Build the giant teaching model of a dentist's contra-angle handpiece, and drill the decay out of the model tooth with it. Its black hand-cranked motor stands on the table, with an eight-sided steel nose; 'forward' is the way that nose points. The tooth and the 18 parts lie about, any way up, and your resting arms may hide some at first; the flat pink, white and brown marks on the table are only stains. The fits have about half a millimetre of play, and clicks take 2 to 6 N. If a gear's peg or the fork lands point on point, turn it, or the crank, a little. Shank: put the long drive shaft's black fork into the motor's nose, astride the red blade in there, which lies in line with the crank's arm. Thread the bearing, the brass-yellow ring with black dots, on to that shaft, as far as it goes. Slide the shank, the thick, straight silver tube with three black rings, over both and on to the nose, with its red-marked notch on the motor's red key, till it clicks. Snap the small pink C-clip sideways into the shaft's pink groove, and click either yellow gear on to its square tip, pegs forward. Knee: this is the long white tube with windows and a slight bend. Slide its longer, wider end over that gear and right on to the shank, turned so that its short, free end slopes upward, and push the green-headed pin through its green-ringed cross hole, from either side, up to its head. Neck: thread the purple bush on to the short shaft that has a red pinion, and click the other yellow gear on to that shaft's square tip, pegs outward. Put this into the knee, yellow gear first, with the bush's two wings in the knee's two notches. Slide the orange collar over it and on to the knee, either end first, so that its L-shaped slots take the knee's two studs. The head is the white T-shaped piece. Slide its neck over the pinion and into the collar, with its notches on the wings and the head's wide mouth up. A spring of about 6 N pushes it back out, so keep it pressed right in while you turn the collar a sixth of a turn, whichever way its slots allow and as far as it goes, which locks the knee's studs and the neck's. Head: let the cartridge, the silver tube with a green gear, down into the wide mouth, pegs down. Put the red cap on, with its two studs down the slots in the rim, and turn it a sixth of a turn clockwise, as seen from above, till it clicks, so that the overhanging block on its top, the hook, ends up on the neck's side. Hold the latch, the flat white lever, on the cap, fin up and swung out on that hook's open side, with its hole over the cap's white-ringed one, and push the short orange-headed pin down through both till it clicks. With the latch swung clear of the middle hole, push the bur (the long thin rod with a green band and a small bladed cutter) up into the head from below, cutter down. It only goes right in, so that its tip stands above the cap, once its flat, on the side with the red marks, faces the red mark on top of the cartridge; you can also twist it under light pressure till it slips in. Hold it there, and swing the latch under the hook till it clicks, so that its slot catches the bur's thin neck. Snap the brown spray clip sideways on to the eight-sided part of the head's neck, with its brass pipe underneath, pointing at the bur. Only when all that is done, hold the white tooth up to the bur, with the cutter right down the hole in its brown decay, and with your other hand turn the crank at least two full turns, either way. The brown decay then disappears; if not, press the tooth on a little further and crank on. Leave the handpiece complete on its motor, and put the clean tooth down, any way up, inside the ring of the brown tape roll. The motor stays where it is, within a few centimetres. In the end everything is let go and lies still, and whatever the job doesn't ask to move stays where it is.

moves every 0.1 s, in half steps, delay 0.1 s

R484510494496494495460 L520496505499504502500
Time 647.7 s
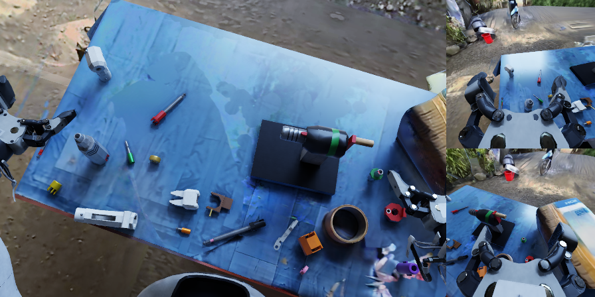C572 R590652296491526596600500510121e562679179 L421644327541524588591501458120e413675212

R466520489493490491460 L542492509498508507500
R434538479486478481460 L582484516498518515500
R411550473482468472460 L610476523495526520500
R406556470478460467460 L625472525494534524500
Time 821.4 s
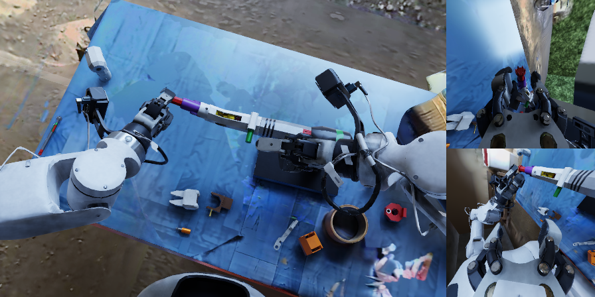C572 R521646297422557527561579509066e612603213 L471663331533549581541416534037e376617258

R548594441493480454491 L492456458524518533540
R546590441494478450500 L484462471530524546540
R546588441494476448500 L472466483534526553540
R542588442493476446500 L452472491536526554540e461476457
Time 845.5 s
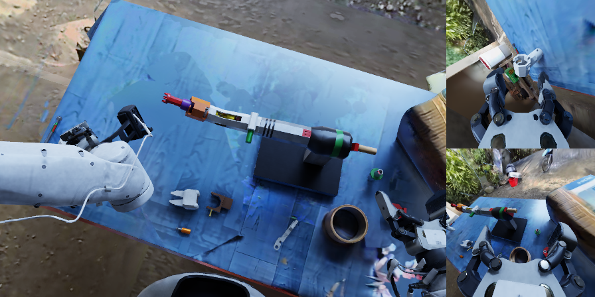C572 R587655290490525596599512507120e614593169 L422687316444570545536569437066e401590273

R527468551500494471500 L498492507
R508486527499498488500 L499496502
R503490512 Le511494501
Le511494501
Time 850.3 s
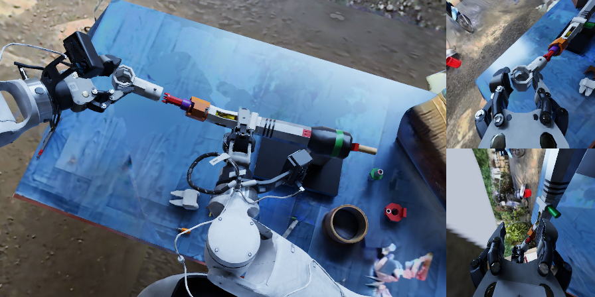C572 R505658320513530595485595472065e559669220 L453657342573544552546523414044e368595249

R387562519496514537500
R418552513496510524500
R440538507496506514500
R474520503498504507500e463504488
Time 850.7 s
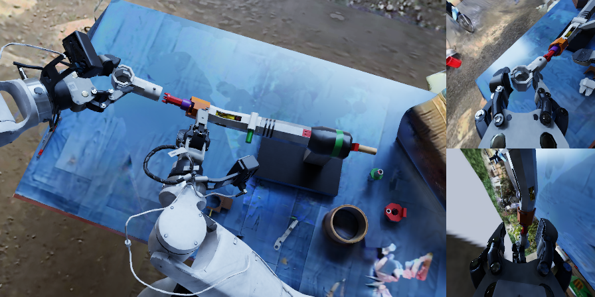C572 R488668323514534593464589472065e541672220 L453656342573544552546523414044e368595248

R489508499e482506486
R501506498
hold
hold
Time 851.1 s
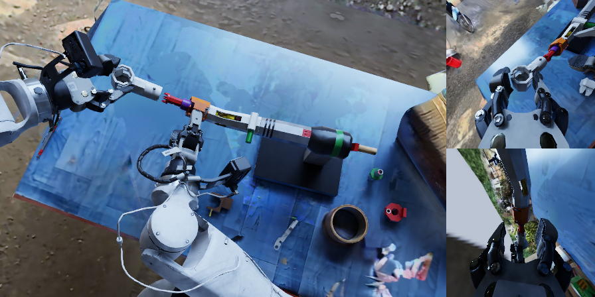C572 R486669323513535593463589472065e537672219 L453656342573544552546523414044e368595248

hold
L503500497
L504500493502498501490
L506498490505496503490
L506496490
L510498491
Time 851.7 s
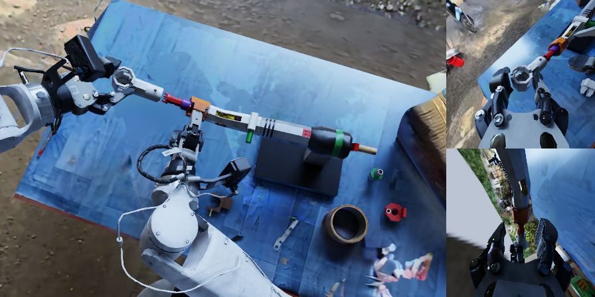C572 R486669323513535593463589472065e537672219 L454656340572544554548525416044e367595247

L512502497
L512504497
L513506496
L515506496
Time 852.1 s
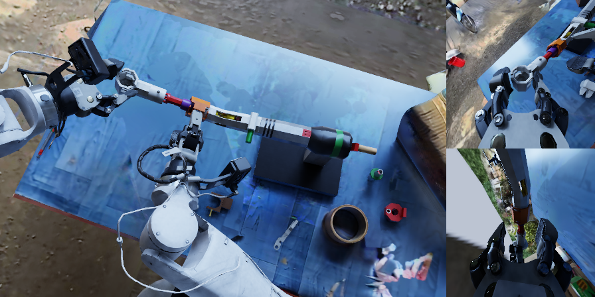C572 R486669323514535593463589472065e537672219 L455657340572544554548526416044e367595248

L515504496
L515504496
L515504496
L513504496
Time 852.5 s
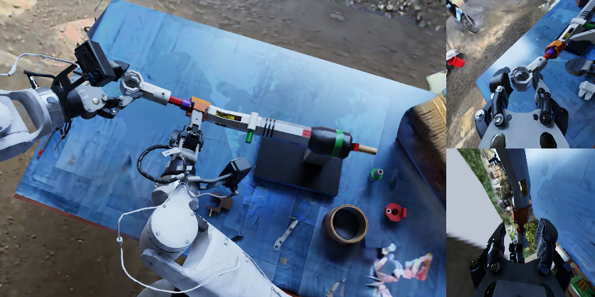C572 R486669323514535593463589472065e537672219 L458658339572544554548526416044e368595249

L515504496
L515506496
L515504496
L515504496
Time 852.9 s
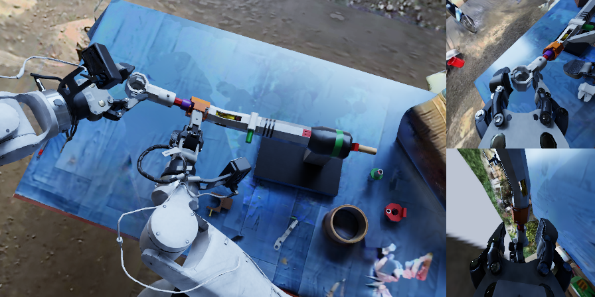C572 R486669323514535593463589472065e537672219 L460659339572544554548526416044e369595250

L515504496
L515506494
L515504496
L515504496
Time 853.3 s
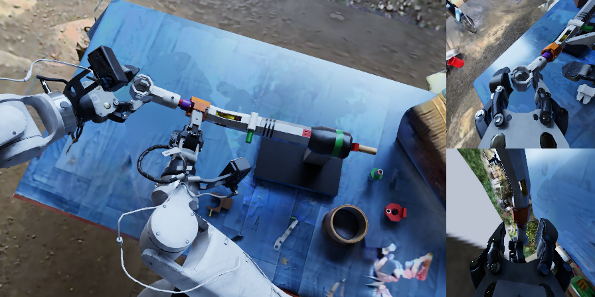C572 R486669323514535593463589472065e537672219 L462659338572544554548526416044e370595251

L513504496
L513504496
L517504495
L515504496
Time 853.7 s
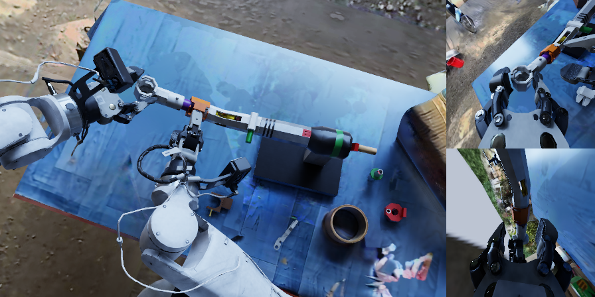C572 R486669323514535593463589472065e537672219 L465660338572544555548526416044e371595252

L515506496
L515506496e504510505
L515506494e501510504
L513506494
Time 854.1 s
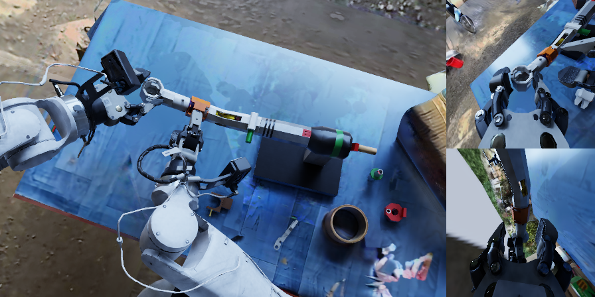C572 R486669323514535593463589472065e537672219 L467661337572544554548526416044e372596253

L513506496
L515506496
L517508493
L516508491
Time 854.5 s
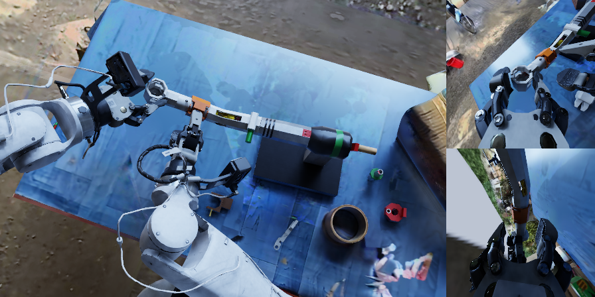C572 R486669323514535593463589472065e537672219 L469661337571543555548526416044e372596254

L516508491
L516508491
L519510493
L518510491
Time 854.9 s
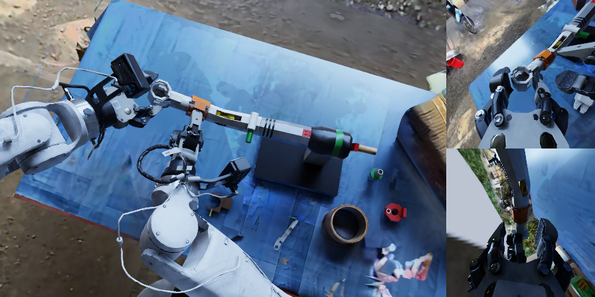C572 R486669323514535593463589472065e537672219 L471662337571543555549526417044e373596255

L514508492
L500500500500500500490
L500500500
hold
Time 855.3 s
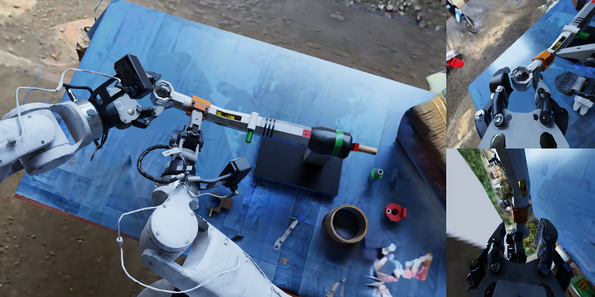C572 R486669323514535593463589472065e537672219 L471662336571543555549526417044e374596256

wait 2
R500502508 L503500497
R500504516 L505500495
R500506531501498502500 L505502495
R501506539503496503500 L506502492
R503506541 L506502492
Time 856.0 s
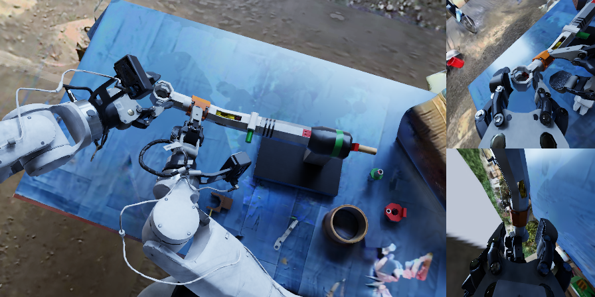C572 R486670328512534593463589472065e537671221 L471662336571543556549526417044e374596256

R502506537e489490513 L505502495
R501504527 L505500495
R499500517 L505500495
R498498509 L505502495
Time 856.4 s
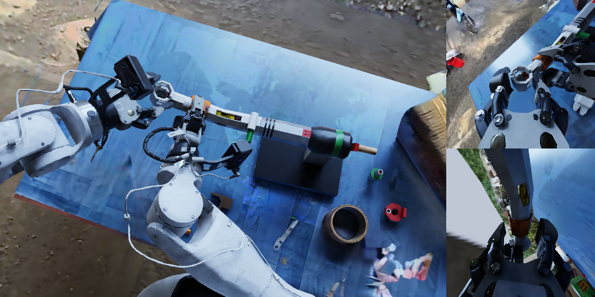C572 R487672334512534593464589472065e536670222 L471662336571543556549526417044e373596256

R499496504 L507502494
R499496502501500502460 L505502495
R499496502501500502460 L505502496
R499496502501500502460 L507500496
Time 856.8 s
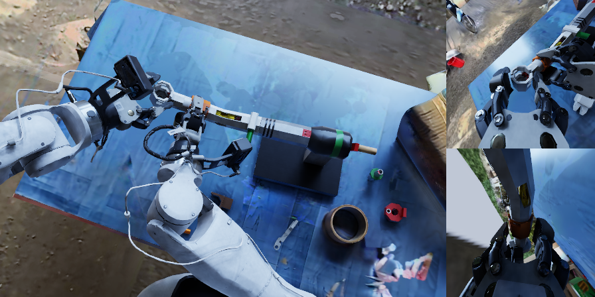C572 R487672334512534593463589472045e536670223 L471662336571543556549526417044e373596256

R498500501501500502460 L505500495
R498500501501500502460 L505502495
R498498501500500500460 L505502495
L507502496
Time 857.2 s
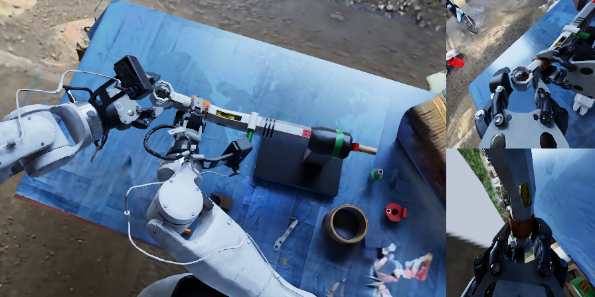C572 R487672334512534593463589472045e535669223 L471662336571543556549526417044e373596256

L507502496
L505502495
L505502495
L507502494
L507500496
L505502496
L505502495
R500502500487494504490 L507502494
R498502499471490508490 L509502495
R500500500468490511490 L509502495
R498500501468488511490 L509502493
R498500501467488509490 L509502493
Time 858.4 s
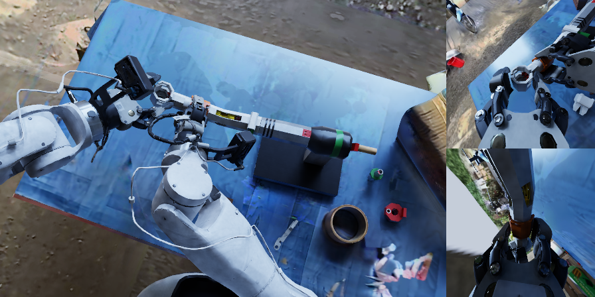C572 R487672334503554584461578451045e533667226 L472662336571543556549526417044e374596256

R498498501467488509490 L507502494
R498498501467488509490 L507502494
R498498501467490509490 L507502494
R498498501467490509490e500462544 L507502494
